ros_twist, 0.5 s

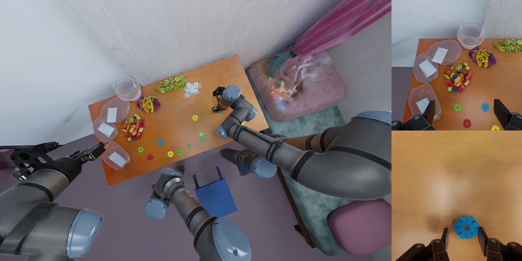R 410 -252 23, 0 0 -100, 0 -100 0, 49. L 369 369 422, 48 1 -88, 1 -100 -1, 88. Camera 249 -14 890, 9 -3 -100, -35 -94 -1

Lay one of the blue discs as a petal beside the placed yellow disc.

right_twist: {linear: {x: 0.000, y: 0.001, z: -0.006}, angular: {x: 0.00, y: 0.00, z: 0.00}}
right_gripper: {position: 0.048}
left_twist: {linear: {x: 0.000, y: 0.000, z: 0.000}, angular: {x: 0.00, y: 0.00, z: 0.00}}
left_gripper: {position: 0.088}
